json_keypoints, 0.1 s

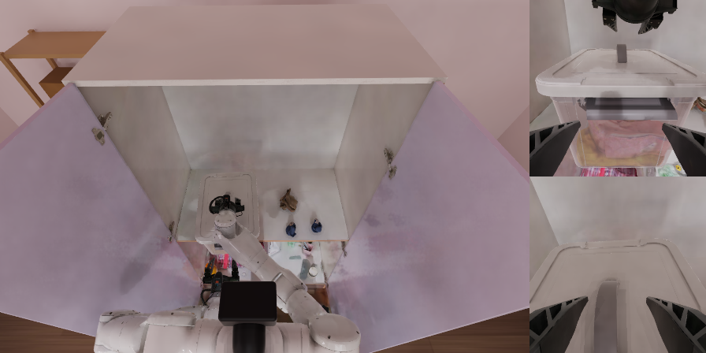R 593 168 300, 87 13 -47, 12 -99 -5, 54. L 332 166 221, 98 6 -21, 6 -100 0, 75. Camera -73 -45 1312, 63 4 -78, 5 -100 -1
{"right": {"points": [488.1, 153.0, 356.9, 588.6, 205.2, 302.4, 597.2, 131.7, 298.4]}, "left": {"points": [214.9, 158.7, 246.5, 335.0, 118.5, 221.5, 329.1, 213.4, 221.1]}}

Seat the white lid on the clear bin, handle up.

{"right": {"points": [455.2, 118.8, 357.9, 559.6, 172.4, 312.7, 568.7, 97.6, 308.2]}, "left": {"points": [215.0, 158.5, 246.6, 335.1, 118.0, 221.5, 329.0, 213.7, 221.2]}}
